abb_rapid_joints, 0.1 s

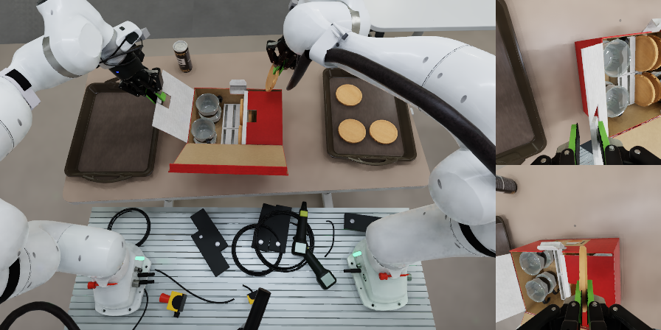R joints 12 -12 14 -119 20 122 28, 479 -112 245, 7 32 -95, -15 -93 -33, 8. L joints -11 -20 0 -132 -26 111 4, 418 238 220, -10 -39 -92, -7 -92 39, 25. Camera -151 -9 959, 42 0 -91, -4 -100 -1
T_ROB_R: MoveAbsJ [12.1,-12.2,13.9,-118.9,19.6,121.7,28.3], vmax, fine, tool0;
T_ROB_R: g_MoveTo 7.8;
T_ROB_L: MoveAbsJ [-10.8,-19.9,-0.4,-132.0,-25.6,110.5,4.1], vmax, fine, tool0;
T_ROB_L: g_MoveTo 25.3;

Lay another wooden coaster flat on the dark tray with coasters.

T_ROB_R: MoveAbsJ [11.4,-15.3,10.1,-123.9,25.0,124.1,21.5], vmax, fine, tool0;
T_ROB_R: g_MoveTo 0.0;
